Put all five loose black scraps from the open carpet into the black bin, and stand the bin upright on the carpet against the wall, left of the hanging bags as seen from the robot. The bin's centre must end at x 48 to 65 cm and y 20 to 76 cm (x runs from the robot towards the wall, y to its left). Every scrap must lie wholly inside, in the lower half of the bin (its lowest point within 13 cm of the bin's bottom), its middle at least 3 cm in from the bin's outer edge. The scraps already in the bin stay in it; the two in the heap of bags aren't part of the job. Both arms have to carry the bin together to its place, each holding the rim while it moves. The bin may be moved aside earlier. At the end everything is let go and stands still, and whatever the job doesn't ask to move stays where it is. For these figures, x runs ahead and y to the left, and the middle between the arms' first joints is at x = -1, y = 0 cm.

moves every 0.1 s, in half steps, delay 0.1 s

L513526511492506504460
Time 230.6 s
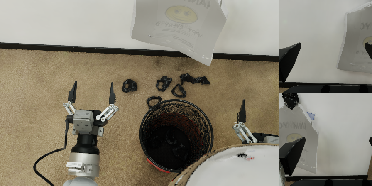C570 R576668308511495599599498489098e563653145 L469679328508494600600495492098e434669169

L525552521486512509460
L540580532481518515460
L548600537475522519471e457526564
L552610541471526522482e454530577
L552612541469528522492
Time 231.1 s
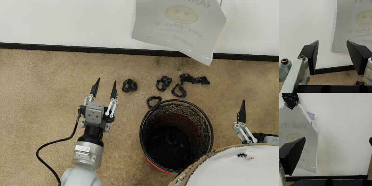C570 R576668308511495599599498489098e563653145 L478697334521513597598505478044e428673179

L550614539467530524500
L550614539467530526500
L546614538467532526500
L546616534465532526500
L540614532463532526500
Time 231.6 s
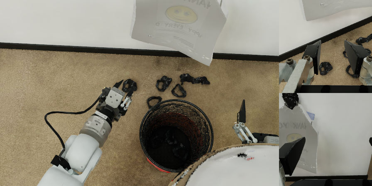C570 R576668308511495599599498489098e563653145 L491726343539547579585514450040e421680204

L542610530461532526500
L534606528461530528500
L531602524461530528500
L525586519467524524500
L519570515473520522500
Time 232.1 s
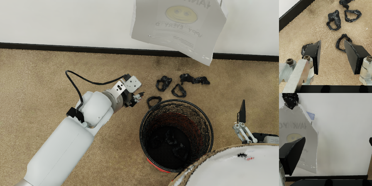C570 R576668308511495599599498489098e563653145 L501753348542578546565509424040e420681239

L514562507475516521500
L501558510479516527500e472380688
L491562511478518533500e518378685
L491564513476518535500
L497550514482516531500
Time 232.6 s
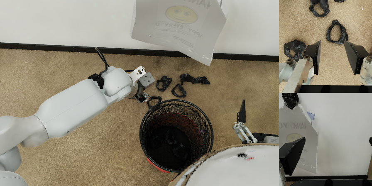C570 R576668308511495599599498489098e563653145 L507768348532593520552500415040e421661277

L497540512486514529500
L488526507491508519500e559458555
L489508511498504508500
L488504505
L496502500
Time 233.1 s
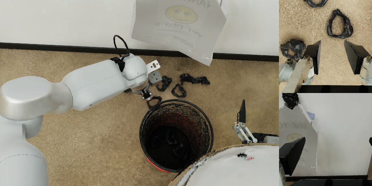C570 R576668308511495599599498489098e563653145 L508774350518598509545500411040e436650295

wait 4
L508526508500500500491
L519554513500500500491
L521576509500500502494
L514584507
L506570508
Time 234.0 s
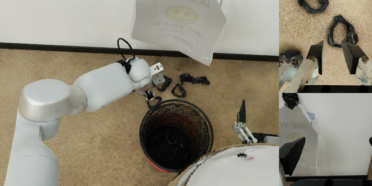C570 R576668308511495599599498489098e563653145 L512784352519598509544500410032e445654295

L500556506
L494530504
L494514500
L498504500
L502502498
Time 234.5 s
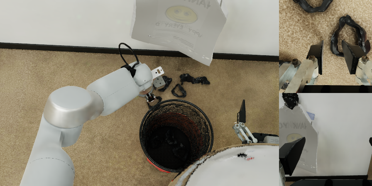C570 R576668308511495599599498489098e563653145 L512793354518598510545500411032e456660293

L504502496
L504502496
L504502496
hold
hold
L500502498
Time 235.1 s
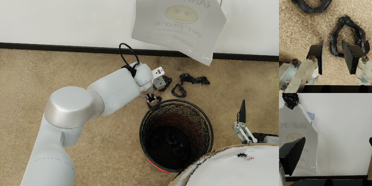C570 R576668308511495599599498489098e563653145 L512794353518598509545500411032e456660293

L500506500
L500508500
L498508500
L496506500
L498506500
L500500500
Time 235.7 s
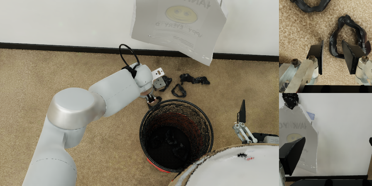C570 R576668308511495599599498489098e563653145 L513795353518598509545500411032e458661292

L500500500
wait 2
L496500498
L492500498
L492502498500500500489
L494502500500498500489
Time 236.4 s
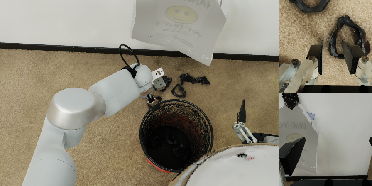C570 R576668308511495599599498489098e563653145 L513795353518598509545500411030e457661292

L496504500500498500481
L498504500500500500487
L498502500500500500482
L498502500500500500488
L498502500500500500491
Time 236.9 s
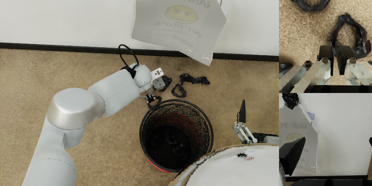C570 R576668308511495599599498489098e563653145 L512795353518598509545500411010e457660292

L498502500500500500491
L498502500500500500491
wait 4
L496484498
L496466498
L502432504498498496491
L514408507496498492491
L521386509495498486491
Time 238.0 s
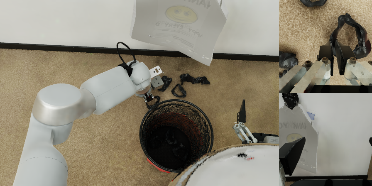C570 R576668308511495599599498489098e563653145 L510788352518598507546498411010e449656294

L527374509495498482491
L526368507495496480491
L530366504493496478491e439428515
L530366500493494478491e447416519
L524366503497494482491
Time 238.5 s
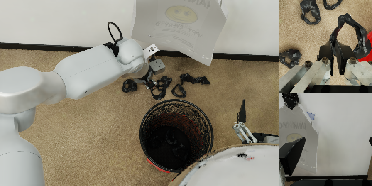C570 R576668308511495599599498489098e563653145 L515757352533594502549484414010e432641298

L520376493497496486491
L523380485495496486491e464412510
L521398481497500490491
L517418475500502494491
L519442453
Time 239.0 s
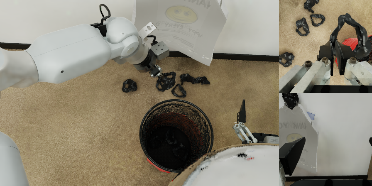C570 R576668308511495599599498489098e563653145 L521729350544590500551475418010e422623300

L521450441502506498491
L522464431502508500491
L520474431500508502491e496458502
L514486457500506502491e504466506
L503492488
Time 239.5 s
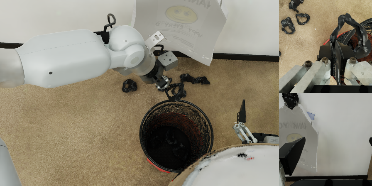C570 R576668308511495599599498489098e563653145 L525720336545589498548475416010e419614299

hold
hold
L500496502
L500496502
hold
hold
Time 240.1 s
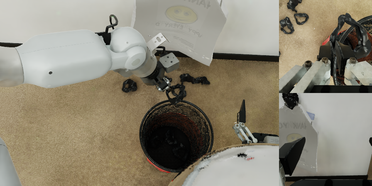C570 R576668308511495599599498489098e563653145 L525720335544590499547475415010e419612299

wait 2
L510498471504504498491
L519494443506506496491
L523504417504510500491
L521514413502510504491e515478509
L520534421502508508491e535478522
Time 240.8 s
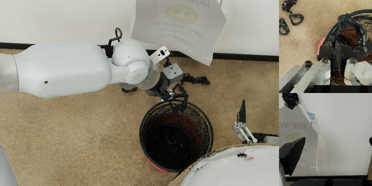C570 R576668308511495599599498489098e563653145 L528720325545589501544479413010e418613299

L510548433503508512491
L509576439503508516491
L509598445503506520491e578528532
L507612450503504520491e592536533
L500616464507504520491
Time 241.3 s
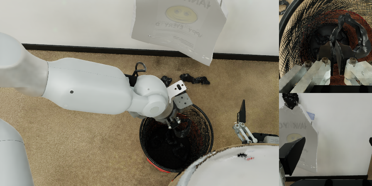C570 R576668308511495599599498489098e563653145 L531736310533594502542488410010e431615304

L494620472505502520491
L493622476505500518491
L491620488507498518491
L487622487505496518491
L489614491505496516491
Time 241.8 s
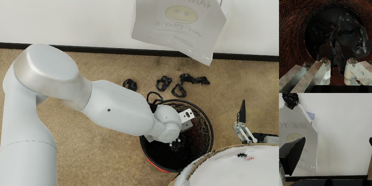C570 R576668308511495599599498489098e563653145 L530766305518598508542500409010e449632306

L486610493507496514491
L488584497507496512491
L490564495505498510491e519556473
L498532500502498504524e505534482
L502512498500498500524
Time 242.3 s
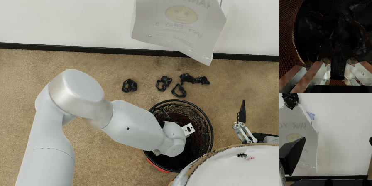C570 R576668308511495599599498489098e563653145 L527787303507599513544508411012e458647301

L506498502500500498520
L504498502500500500506
hold
L504498502
L504500502
hold
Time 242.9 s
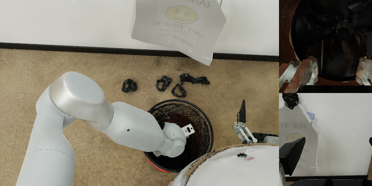C570 R576668308511495599599498489098e563653145 L527787303507599513545508411033e458648300

hold
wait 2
L500470494
L497442490498500498500
L500406494498502496500
L498386496496504494500
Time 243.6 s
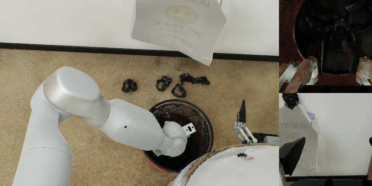C570 R576668308511495599599498489098e563653145 L527782302507599512545508411033e456646302

L504372500496506492500
L502368506495506490500
L501368510495506490540
L497368514495506488540e455384513
L495372520495504488540e458380504
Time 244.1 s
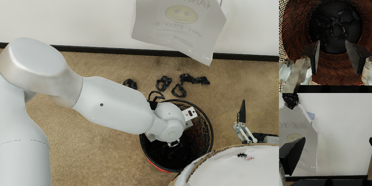C570 R576668308511495599599498489098e563653145 L526749303514599507541500409053e442623307

L486378529497502490534
L480402531498498492523
L480418537500496492512
L472444546500494492500e473424483
L469458554500492494500e483424485
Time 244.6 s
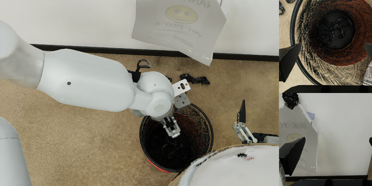C570 R576668308511495599599498489098e563653145 L523724311523597504542494409097e430602305

L450480573500490498500
L445492583498486496500
L437510590498484496500e479478487
L439518590500484496500e494478492
L437538584502488498500
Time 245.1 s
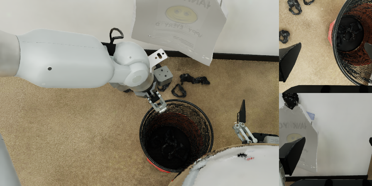C570 R576668308511495599599498489098e563653145 L512720329528596505550490414097e425592301

L442554575502490498500
L442582565500490500500e515534513
L441598563502490500500e523546517
L439608559504492502500
L441612553506492502500
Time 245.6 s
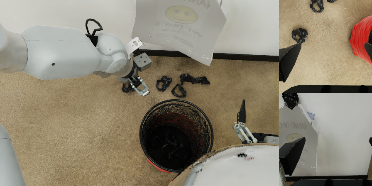C570 R576668308511495599599498489098e563653145 L500737346529595509556491418097e427600303

L445614551508494502500
L445614549508496502500
L446606545508496502500
L450598541510496501500e505592488
L460576532508496502500e501576486
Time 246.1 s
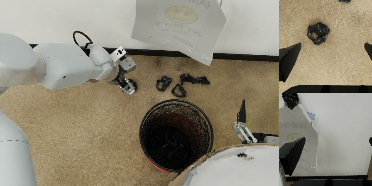C570 R576668308511495599599498489098e563653145 L488764359529594517559497419097e432619304

L471558524506496500500
L485526519
L496508504
hold
hold
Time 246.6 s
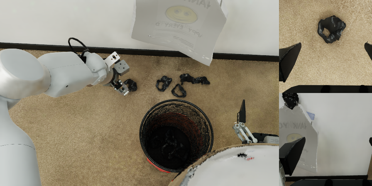C570 R576668308511495599599498489098e563653145 L483774362528594521560500420097e433630303

L506518506502516500500
L509538512506532502500
L503560514506538504500
L499566516506540506500
L503570520506528506500
L507570522504518504500
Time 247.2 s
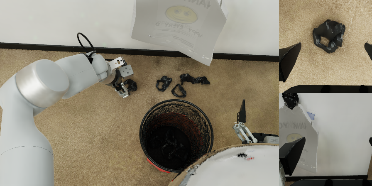C570 R576668308511495599599498489098e563653145 L487785365533593516535504406097e444641301

L505558516502508504500
L499540518
L493516516504500502460
L494504508502500500460
L492500504500500500460
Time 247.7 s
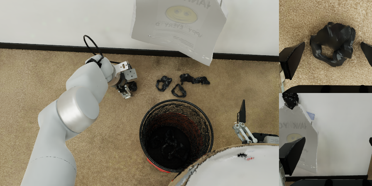C570 R576668308511495599599498489098e563653145 L490795367533593515529506404078e457658294

L496500502500500502460
L500502498500500500460e490498501
L500502496500500500460
L500502496500496498460
L498502496500500502460
